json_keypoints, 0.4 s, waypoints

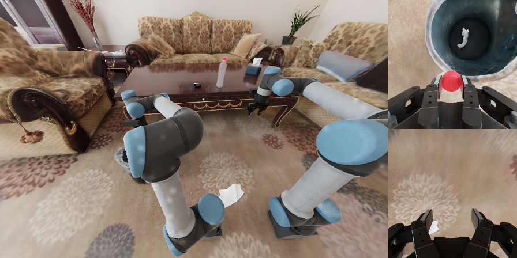R 540 -104 475, 0 0 -100, 17 -99 0, 60. L 451 657 363, -7 -10 -99, 17 98 -11, 28. Camera -164 341 970, 74 -2 -67, -1 -100 2
{"right": {"points": [541.0, -103.8, 594.8, 533.7, -64.1, 474.9, 547.0, -142.9, 474.7]}, "left": {"points": [459.7, 669.3, 482.4, 455.2, 681.0, 360.7, 447.1, 633.9, 365.9]}}

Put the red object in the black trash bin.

{"right": {"points": [541.2, -103.7, 594.9, 533.9, -64.1, 475.0, 547.2, -142.9, 474.8]}, "left": {"points": [392.0, 719.6, 495.5, 375.6, 715.1, 376.3, 372.4, 695.5, 379.1]}}
